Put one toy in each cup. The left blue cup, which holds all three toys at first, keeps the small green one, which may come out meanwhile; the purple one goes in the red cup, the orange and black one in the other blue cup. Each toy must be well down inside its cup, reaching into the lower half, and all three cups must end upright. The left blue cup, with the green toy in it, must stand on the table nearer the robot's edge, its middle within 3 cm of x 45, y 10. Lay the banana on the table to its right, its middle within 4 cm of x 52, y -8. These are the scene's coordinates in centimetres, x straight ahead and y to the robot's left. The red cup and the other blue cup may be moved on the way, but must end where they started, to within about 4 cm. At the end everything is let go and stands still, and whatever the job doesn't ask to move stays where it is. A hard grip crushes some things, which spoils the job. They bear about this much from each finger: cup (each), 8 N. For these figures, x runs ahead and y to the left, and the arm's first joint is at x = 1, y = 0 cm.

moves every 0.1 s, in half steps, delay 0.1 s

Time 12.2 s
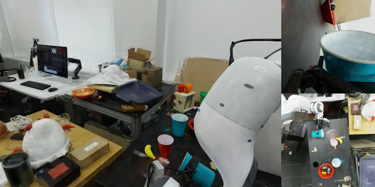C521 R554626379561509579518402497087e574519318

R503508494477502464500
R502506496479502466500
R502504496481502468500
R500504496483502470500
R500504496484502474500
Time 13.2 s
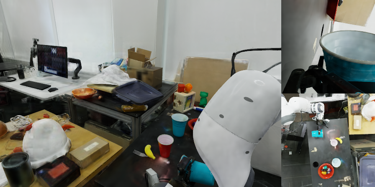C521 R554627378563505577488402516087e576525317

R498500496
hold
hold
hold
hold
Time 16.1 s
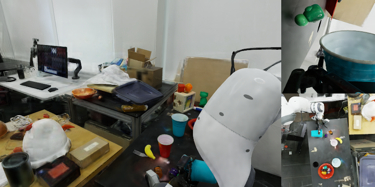C521 R555624377565503576479404521087e575524317

R496504502
hold
hold
hold
hold
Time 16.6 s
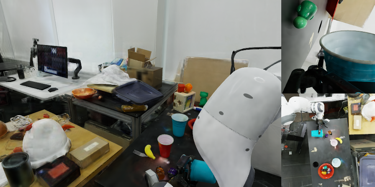C521 R555625377564503577480404521087e575523318

hold
R502502500505500507500
R504502500509500513500
R506502499517502528500
R512500497524504539500
R517498496531504549500
R520496496535506554500
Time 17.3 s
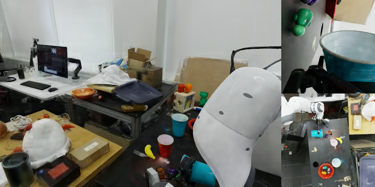C521 R555626377563506577497401510087e575522318

R523494494537508558500
R527492493537508558500
R527492493536510560500
R529490493538510560500
R529490493538510560500
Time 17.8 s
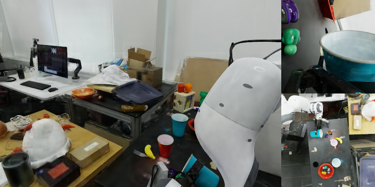C521 R557627377562511577533407486087e574517319

R529488493541508558500
R527486491541508558500
R527482491541508558500
R525478490543508558500
R523474490543508558500
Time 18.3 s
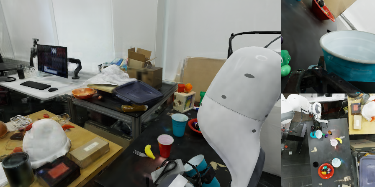C521 R561627376561515578563431464087e574511319

R521478490543506556500
R521482490543506554500
R519490490539506550500
R519496490538506546500
R517500492534506544500
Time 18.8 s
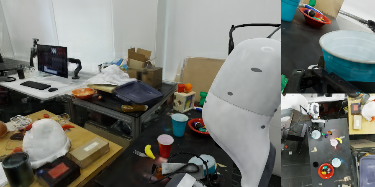C521 R565626375558515580579466449087e573506317

R515500493534506542500
R513500493532506539500
R511500493531504537500
R507510495523504528500
R505518494516502520500
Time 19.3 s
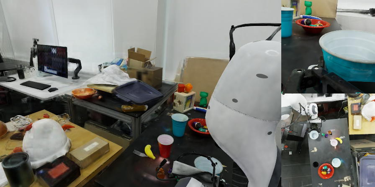C521 R567627375557514581582494443087e573507315

R500528496507502513500
R500536498501502510500
R498540498493502511500
R496540498488504515500
R496538498486504515500
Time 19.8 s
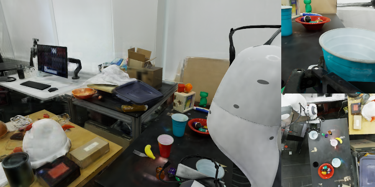C521 R567633374555520581583498444087e573507314

R498534500489504513500
R500526500493504509500
R500518500495504508500
R498510500
R498506498e499502492
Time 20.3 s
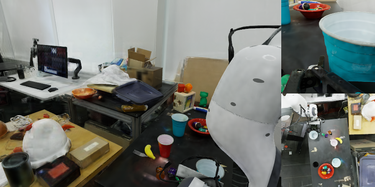C521 R567638374555527579582499443087e573508316

Re499502492
hold
hold
hold
hold
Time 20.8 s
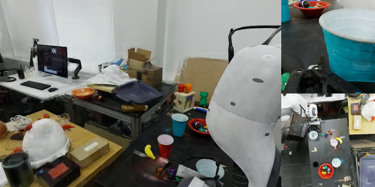C521 R567638373556528578582499442087e573508316

hold
R496498500
hold
hold
hold
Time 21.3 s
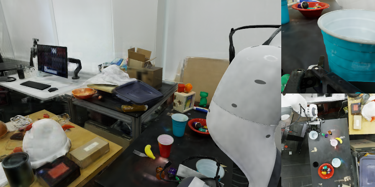C521 R567638373556528578582500442087e573507315

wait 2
R496500496
R493500491
R486498481
R481494470
R470486455
R461476442
R461466448502514502500
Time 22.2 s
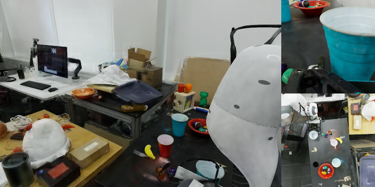C521 R563638369555529578582502442087e573507313

R462460458501528508500
R467464487500546516500
R471470511500560522500
R477482528499570528500
R480490536499574530500
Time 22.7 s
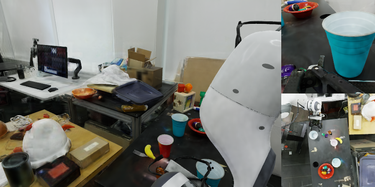C521 R556632365569536563564511424087e573506315

R482496536499576530500
R481500530499576530500
R479506526501576530500
R478510522501576530500
R478514522499574528500
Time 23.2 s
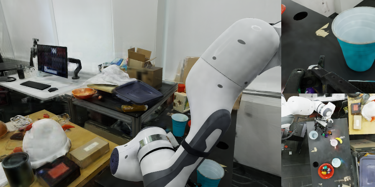C521 R551630373579554528519521404087e577506330

R480514522499574528500
R480514524499574528500
R477514526499576530500
R475516526497574530500
R473516528497574532500
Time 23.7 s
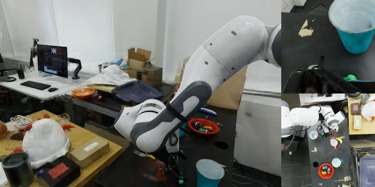C521 R547630378571570493470520407087e583507343

R473516528497574532500
R473512528499574532500
R476508524499570530500
R480504518497564528500
R489500507496554522500
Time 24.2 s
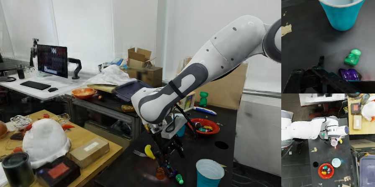C521 R540634386543584467429509430087e590506354

R494500499496546518500
R501500492497532512500
R505498486497524508500
R510496481496514504500
R512494481496508502500
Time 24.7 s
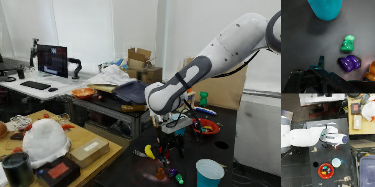C521 R537636388527587459415501447087e595503360

R512492481
R514490485
R514490485
R513490487
R511492489
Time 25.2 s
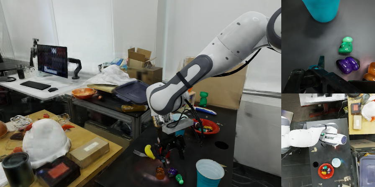C521 R538635387526587458414500449087e596501361

R509494495
R506498499
hold
hold
hold
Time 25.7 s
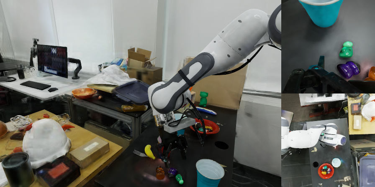C521 R539634386525586456414500449087e597499361

hold
R500502504
R500502504
hold
hold
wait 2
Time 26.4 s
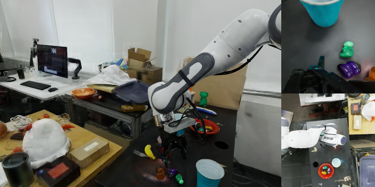C521 R539635386526586457414500449087e597499361

R501516494500502500465
R503528488500504500465
R508548477500504500467
R511564469500506500477
R513564467500504500487
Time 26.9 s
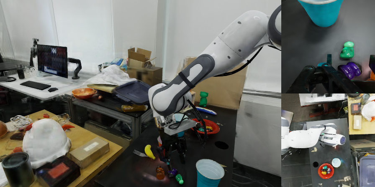C521 R540638384525587457413500450055e597501361

R511560471
R508544479
R504530484
R501518490
R501512494
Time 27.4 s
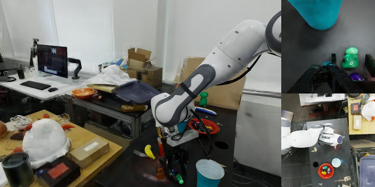C521 R542646381525587456413500451052e597504361

R500508496
R500508496
R500508496
R500506496
R500504498
hold
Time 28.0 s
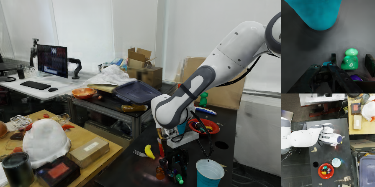C521 R542647380525587457413500451052e597504361

hold
hold
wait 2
R500500502500502500460
R500500502500502500460
R498500502498500500460
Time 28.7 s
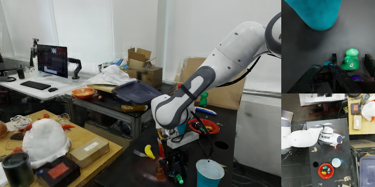C521 R542647380525587457413501451040e596504361

R498498500498500500461
R498498500498500500471
R498500500498500500473
R500500500500500500473
R500500500500498500473
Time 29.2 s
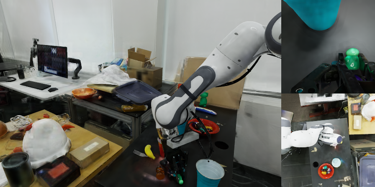C521 R542647380524587457412500452028e596504361

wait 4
R500494504
R499490506
R495476512
R492464517
R487442527
R485424533
R484402537502500500490
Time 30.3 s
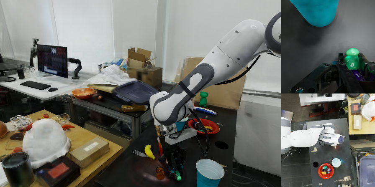C521 R539642384524587457412501452028e597502361

R486388537506500503490
R504370522515500510490
R523356506523500512490
R561356474531500515490
R594358447535502515490
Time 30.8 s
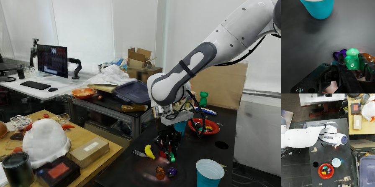C521 R533623391518592466413499451028e599486359

R631380414537502516490
R673410376533500511490
R706464341528498505490
R722504323526498503490
R710536330520498500490
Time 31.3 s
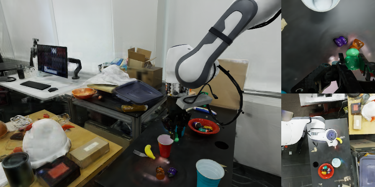C521 R542603388501600491412497452028e608457349

R677546351516498500490
R610530404516500506490
R555512449513500507490
R525494474509500507490
R512486485506500505490
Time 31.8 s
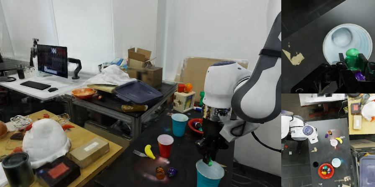C521 R563613370502600498412501452028e609450342

R507484489
R507482489
R505482486
R505482486
R507484487
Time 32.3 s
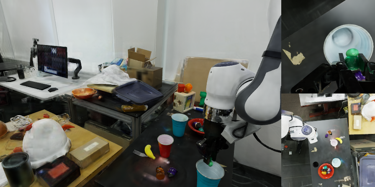C521 R563612370501600499412501452028e609449342

R507488489
R505492492
R500498496
hold
R496504500
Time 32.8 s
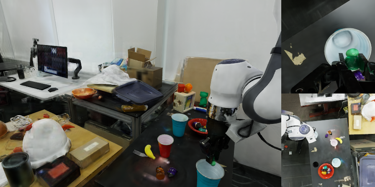C521 R565610369500600500412500452028e610448341

R496504502
R496504502
R496504502
R496504502
R496504502
R496504502
R498504502
R498504502
R498512502
R498520502
R498534502
R498546502
R500554502
R500560504
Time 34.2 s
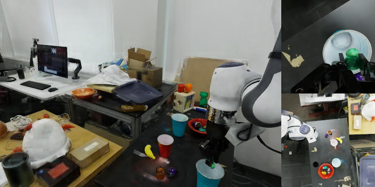C521 R564615368500600499412499452028e608451342

R499562506
R499562508
R499556508
R499550510
R499538510
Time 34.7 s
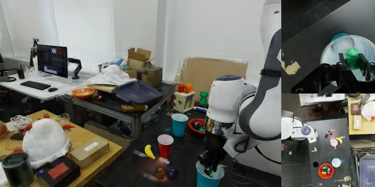C521 R564624367500600498412499452028e604458346

R499530510
R499518510
R501512508
R501506508
R503504508
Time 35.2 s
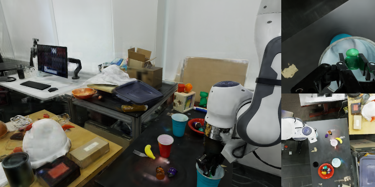C521 R564627368500600498412499452028e601461347

R503504506
R503504506
R502504504
R502504502
hold
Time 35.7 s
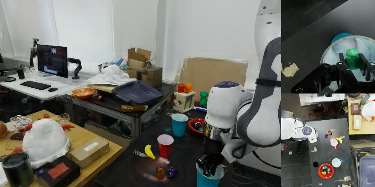C521 R564628368500600499412500452028e601461346

hold
hold
hold
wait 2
R500498500500500500514
hold
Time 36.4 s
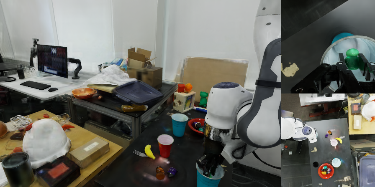C521 R564628369501600500412500452028e600462346

hold
R500498500500500500496
R500498500500500500489
R500498500500500500491
hold
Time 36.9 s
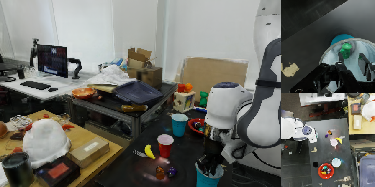C521 R564628369500600500412500452031e601461346

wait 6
R500490500
R500482500
R500458500
R502436498
R498414502498510498500
R494398503498520498500
R472400519496540498500
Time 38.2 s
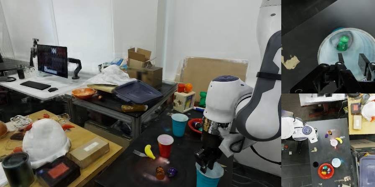C521 R561620371499600502411500455031e603457344

R454412534496556498500
R435438548494566497500
R420466556494572497500
R412504558494574499500
R410536558494574497500
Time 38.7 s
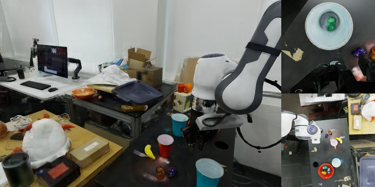C521 R550606382499600502400499492031e605452341

R421578551494574497500
R429608545494574497500
R447626533494570497500
R461632524494566497500
R472620515496556498500
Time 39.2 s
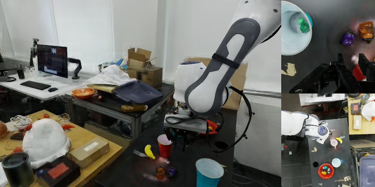C521 R539619389499600501407499537031e596464343

R479602510498550498500
R483576506498536500500
R486556503498528500500
R488536503498516502500
R492524501498510502500
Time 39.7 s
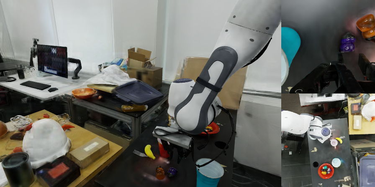C521 R537632391501600500417500556031e590476344

R494516499498506500500
R496514498
R498514496
R499514494
R501514494
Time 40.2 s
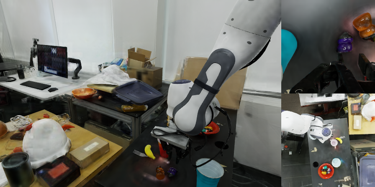C521 R536633391500600500419500558031e589477345

R500510496
R500506498
R502500498
hold
R502496500
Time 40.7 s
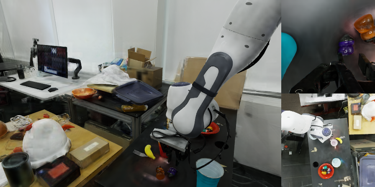C521 R536635391501600500420501559031e589479344

R502496500
R502496498
R502496498
R502496498
R502496498
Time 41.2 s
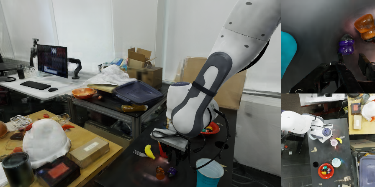C521 R536635391501600500419501559031e589479344

R502496498
R502512498500496502515
R502526500500492502515
R502548500500490502513
R500568502500490502500
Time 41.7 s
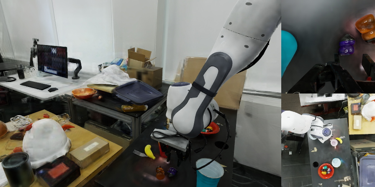C521 R537636390501600499417502556046e588481345

R495574506502492502500
R489574507502496504500
R485560509501498506500
R483546508501498506500
R485532509501500506500
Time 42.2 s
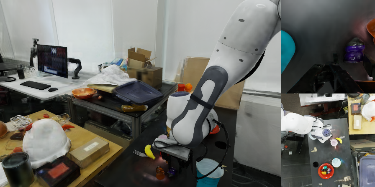C521 R538645390503600499415503553046e587487346

R487522507501500506500
R487516507501500506500
R487514507501500506500
R487512505501500506500
R489514505
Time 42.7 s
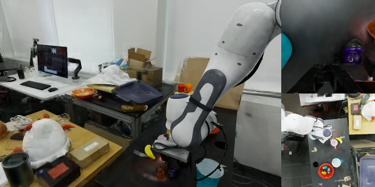C521 R537646390502600499416502553046e587489346

R492512503
R496510504
R498506504
hold
hold
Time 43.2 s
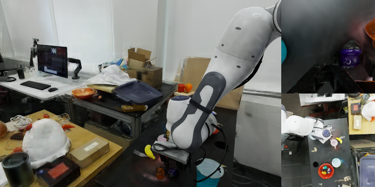C521 R536648391500600499415500553046e587491348

hold
hold
hold
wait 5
R502498498500500498460
R502498498500500498460
